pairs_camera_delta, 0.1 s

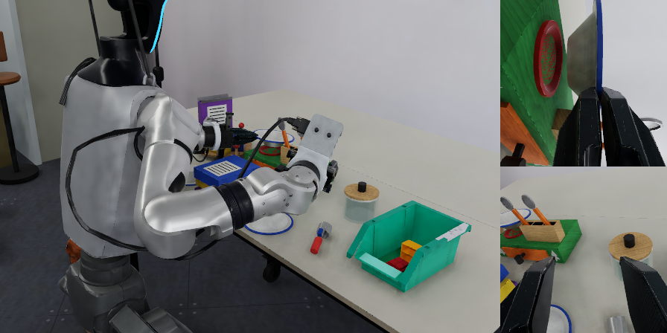R 118 -11 909, 35 -24 90, 89 40 -24, 40. L 7 -70 1251, 90 -3 43, 12 -94 -33, 3. Camera 526, 0 -92 -40

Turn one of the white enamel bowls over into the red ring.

R: position x=+0 y=+0 z=+0 rotation rx=+0.0 ry=+0.0 rz=+0.0 grip=-1 | L: position x=-2 y=+10 z=+6 rotation rx=-0.6 ry=+0.4 rz=+0.2 grip=-3
